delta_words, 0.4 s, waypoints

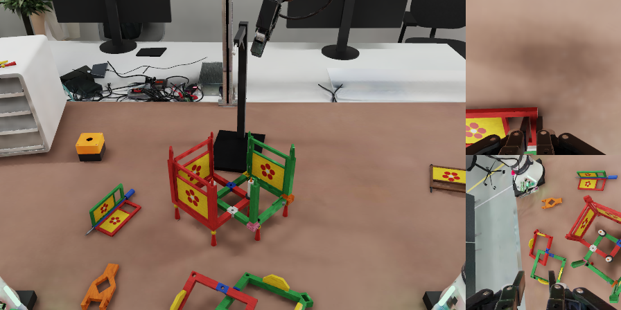R 54 310 792, -33 82 -48, 11 53 84, 28. L -847 798 659, 15 93 -33, 91 -1 41, 8. Camera 817, 0 59 81, 100 -1 0

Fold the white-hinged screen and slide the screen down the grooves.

R right 0 tipaway 0 close 1 L right 1 up 41 away 1 tipaway 0 close 8
